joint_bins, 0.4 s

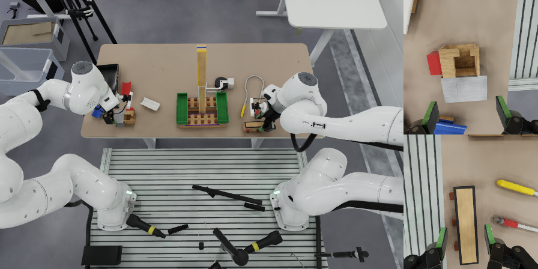R joints 54 -43 -44 -168 -21 137 -58, 306 -269 58, -1 26 -97, 100 4 0, 54. L joints -33 -33 36 -161 27 131 70, 351 415 63, 0 1 -100, -100 -2 0, 82. Camera -192 -1 1043, 41 1 -91, 0 -100 -1

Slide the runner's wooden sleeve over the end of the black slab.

131 134 124 126 128 136 128 168 128 128 128 128 128 128 128 255
